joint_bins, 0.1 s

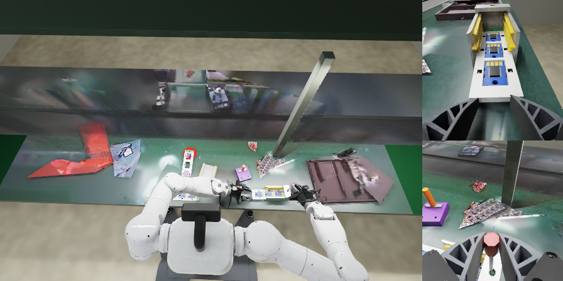R joints -9 24 -33 -100 68 -11 22, 327 -479 183, 81 25 -53, 30 -95 0, 15. L joints 30 -94 38 -56 -73 -16 -9, 324 -263 24, 4 -88 -48, -100 -5 0, 46. Camera -96 -41 1377, 51 2 -86, 3 -100 -1

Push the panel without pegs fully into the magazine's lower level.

128 128 128 128 128 128 128 0 124 134 128 117 129 128 131 128
